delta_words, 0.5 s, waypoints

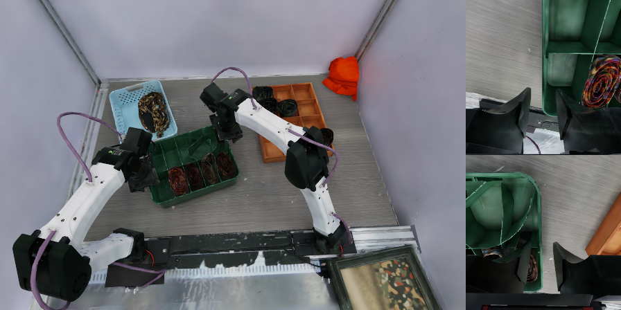R -13 777 461, -9 95 29, 94 -1 34, 36. L -273 775 287, -12 96 27, 94 2 35, 36. Camera 873, 1 89 46, 100 -1 0

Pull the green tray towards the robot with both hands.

R left 1 down 26 away 1 tipaway 1 tipleft 1 open 1 L down 31 away 5 tipaway 2 close 1
